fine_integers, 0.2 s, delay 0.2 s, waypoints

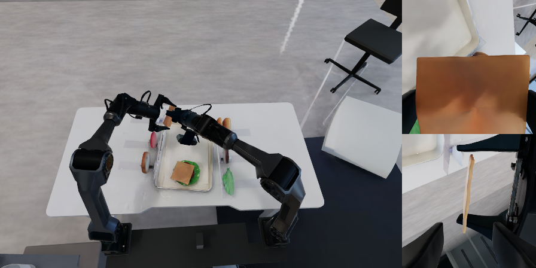R 396 56 257, 67 43 -60, -7 84 53, 44. L 438 100 191, 21 -71 -67, 74 -33 58, 93. Camera -128 -2 959, 53 -3 -85, -4 -100 1
39623,5592,25734,1731,23005,6983,4353,43763,9993,19111,20543,10588,-1997,9299

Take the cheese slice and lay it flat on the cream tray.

39544,5287,25601,1888,23125,6823,4270,43768,10203,19018,20430,10700,-2076,7028
